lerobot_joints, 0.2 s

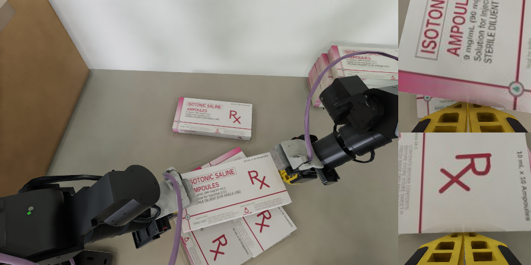R joints 14 92 58 -61 -37 -96, 214 -153 100, -21 57 -79, 95 32 -3, 0. L joints -61 59 33 -30 -1 1, 130 79 102, 28 -48 -83, -87 -48 -2, 0. Camera 60 2 560, 47 7 -88, 8 -100 -4
{"right_j1.pos": 14.2, "right_j2.pos": 91.7, "right_j3.pos": 57.8, "right_j4.pos": -61.1, "right_j5.pos": -37.1, "right_j6.pos": -95.6, "right_grip.pos": 0, "left_j1.pos": -61.0, "left_j2.pos": 59.4, "left_j3.pos": 33.5, "left_j4.pos": -30.2, "left_j5.pos": -0.8, "left_j6.pos": 0.6, "left_grip.pos": 0}

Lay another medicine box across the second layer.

{"right_j1.pos": 16.5, "right_j2.pos": 86.1, "right_j3.pos": 53.9, "right_j4.pos": -65.9, "right_j5.pos": -39.7, "right_j6.pos": -98.8, "right_grip.pos": 0, "left_j1.pos": -75.0, "left_j2.pos": 56.3, "left_j3.pos": 34.2, "left_j4.pos": -23.7, "left_j5.pos": -14.0, "left_j6.pos": -16.5, "left_grip.pos": 0}
